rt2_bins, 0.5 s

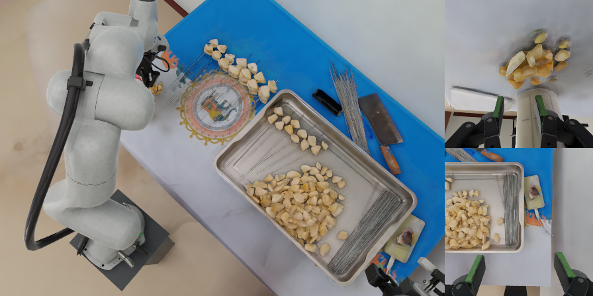R 346 -365 379, 46 -2 -89, -2 -100 1, 90. L 392 580 43, -49 -15 -86, 28 -96 1, 46. Camera 133 -17 1363, 20 17 -97, 64 -77 0

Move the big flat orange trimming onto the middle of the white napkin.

0 128 128 128 128 128 128 1 128 128 128 128 128 128 125
